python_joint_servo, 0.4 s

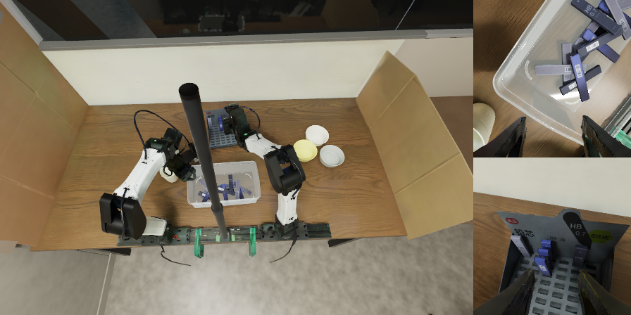R joints 25 108 72 8 2 6, 504 -28 163, 80 34 -49, 33 -94 -9, 39. L joints -15 79 65 -69 18 34, 228 141 151, 2 -31 -95, -75 -64 19, 49. Camera -166 -43 1007, 48 -2 -88, -4 -100 0
right.servo_j([0.439, 1.891, 1.253, 0.138, 0.034, 0.111])
right.gripper.move(0.039)
left.servo_j([-0.260, 1.379, 1.135, -1.207, 0.306, 0.585])
left.gripper.move(0.049)

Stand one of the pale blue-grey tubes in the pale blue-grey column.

right.servo_j([0.148, 1.562, 0.904, 0.315, -0.510, -0.114])
left.servo_j([-0.751, 1.616, 1.315, -1.006, -0.098, -0.357])
left.gripper.move(0.050)
